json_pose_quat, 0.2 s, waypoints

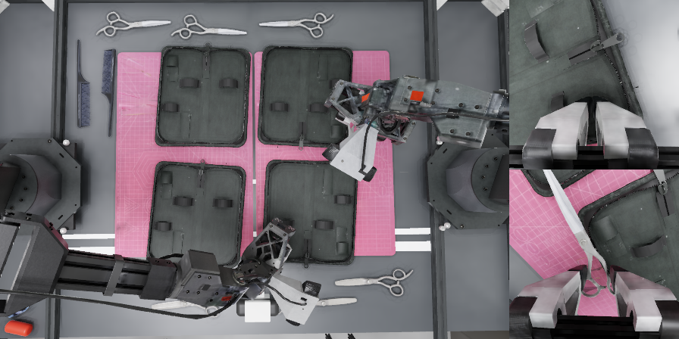R 125 -199 70, 8 1 -100, 49 87 5, 24. L -131 -57 19, 13 -45 -89, -85 40 -33, 0. Camera -3 1 700, 5 0 -100, -1 -100 0
{"right": {"position": [0.125, -0.199, 0.070], "rotation": [0.037, 0.254, 0.966, 0.017], "gripper": 0.024}, "left": {"position": [-0.131, -0.057, 0.019], "rotation": [0.058, 0.494, -0.836, 0.233], "gripper": 0.000}}

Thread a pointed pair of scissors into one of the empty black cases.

{"right": {"position": [0.095, -0.190, 0.052], "rotation": [0.042, 0.167, 0.985, 0.008], "gripper": 0.000}, "left": {"position": [-0.130, -0.053, 0.008], "rotation": [0.051, 0.496, -0.837, 0.223]}}
